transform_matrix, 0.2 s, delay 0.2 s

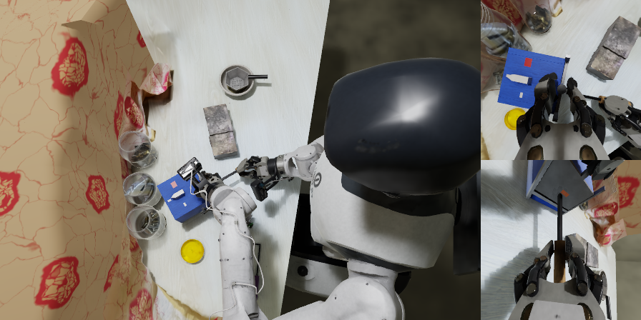R 327 -85 80, 88 20 -43, 46 -54 70, 23. L 446 -16 154, 57 -41 -71, -58 -82 0, 18. Camera 269 191 1206, 6 -27 -96, -98 -20 0
right matrix: 0.089 0.462 0.882 0.327 0.817 -0.540 0.200 -0.085 0.569 0.703 -0.426 0.080; gripper: 0.023
left matrix: 0.583 -0.578 0.571 0.446 -0.412 -0.816 -0.406 -0.016 0.700 0.002 -0.714 0.154; gripper: 0.018

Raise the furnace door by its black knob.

right matrix: 0.089 0.462 0.882 0.326 0.818 -0.540 0.201 -0.085 0.569 0.704 -0.426 0.080; gripper: 0.000
left matrix: 0.581 -0.578 0.572 0.447 -0.411 -0.816 -0.407 -0.017 0.702 0.001 -0.712 0.218; gripper: 0.000
